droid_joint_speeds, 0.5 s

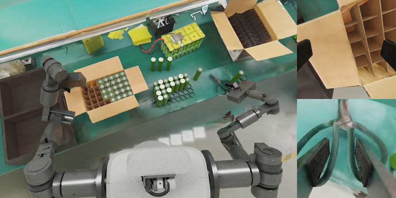R joints 123 -84 -30 -84 21 108 -87, 526 -522 40, 57 43 -70, 60 -80 0, 33. L joints -133 -77 114 -112 -45 140 -47, 482 411 219, 1 -4 -100, 0 -100 4, 94. Camera 38 23 1234, 34 -2 -94, -6 -100 0

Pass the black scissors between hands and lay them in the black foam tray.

[0.04, 0.16, -0.31, -0.64, 0.47, 0.74, 0.63, 1.00, 0.00, 0.00, 0.00, 0.00, 0.00, 0.00, 0.00, 0.00]
